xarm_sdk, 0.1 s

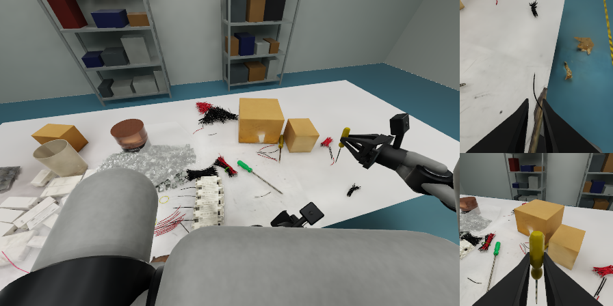R 442 -295 243, 79 59 -17, 59 -81 -2, 17. L 248 -167 47, 41 -70 -59, -87 -50 0, 18. Base. Camera 61 58 573, 69 1 -73, 2 -100 1
right.set_servo_cartesian([442.4, -294.8, 243.1, -174.6, -80.2, 30.9])
right.set_gripper_position(159)
left.set_servo_cartesian([247.8, -167.1, 47.1, -179.7, -54.2, -60.3])
left.set_gripper_position(166)
base.move(0.0, 0.0, 0.0)

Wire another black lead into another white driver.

right.set_servo_cartesian([444.2, -299.2, 243.8, -176.0, -80.2, 31.9])
right.set_gripper_position(0)
left.set_servo_cartesian([254.0, -173.1, 42.8, -178.9, -54.4, -60.9])
left.set_gripper_position(171)
